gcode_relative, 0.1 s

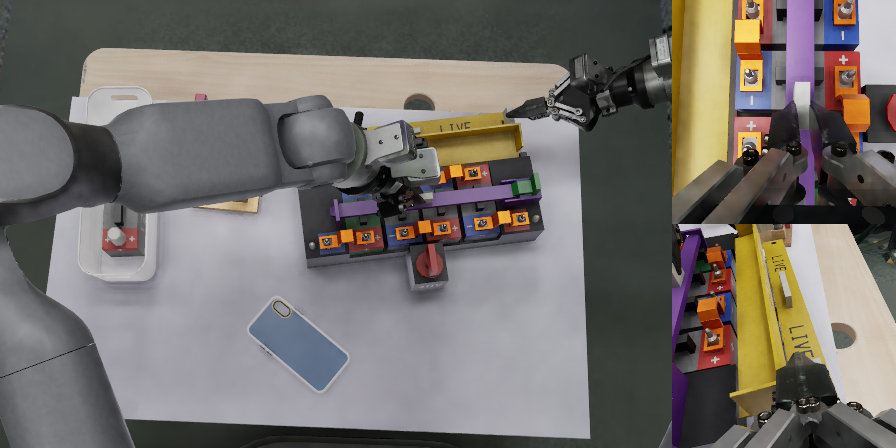R 586 -190 103, -6 85 -52, 100 7 -1, 0. L 455 -62 106, 8 -50 -87, -99 -16 0, 9. Camera 108 43 1230, 26 1 -97, 4 -100 0

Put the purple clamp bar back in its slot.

T2 G91 G1 X0.0 Y0.0 Z0.0 A0.0 B-0.2 C0.2 S25.9
